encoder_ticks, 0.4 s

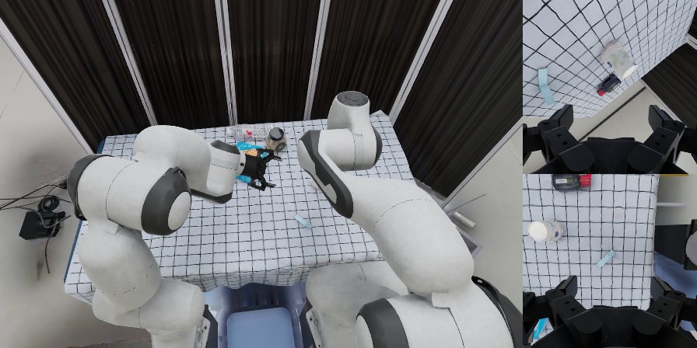R joints 0 -40 1 -153 1 112 45, 326 -242 309, -2 0 -100, -100 -1 2, 85. L joints -10 7 -16 -137 -92 136 -47, 451 -99 195, 8 -84 -54, 77 -29 57, 85. Camera -188 -7 1114, 57 -3 -82, -7 -100 -1
2043,1588,2061,304,2059,3317,2558,85,1933,2127,1870,487,1005,3591,1519,85

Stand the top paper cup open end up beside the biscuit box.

2043,1588,2061,304,2059,3317,2558,85,1904,2303,1824,601,687,3579,1414,85
